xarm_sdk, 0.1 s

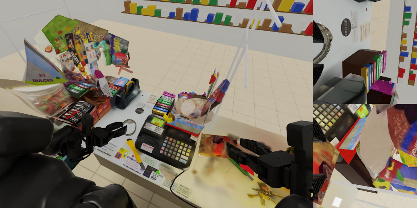R 266 -550 264, 71 40 -57, 48 -88 -2, 47. L 375 -79 76, 81 -48 -34, -46 -88 14, 32. Camera -29 -353 691, 69 16 -70, 23 -97 0
right.set_servo_cartesian([266.3, -550.5, 263.9, -178.0, -55.0, 27.0])
right.set_gripper_position(380)
left.set_servo_cartesian([375.0, -79.2, 75.8, 157.9, -68.7, -7.1])
left.set_gripper_position(257)

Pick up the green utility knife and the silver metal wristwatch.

right.set_gripper_position(376)
left.set_servo_cartesian([376.5, -98.2, 79.8, 161.5, -65.7, -5.4])
left.set_gripper_position(255)
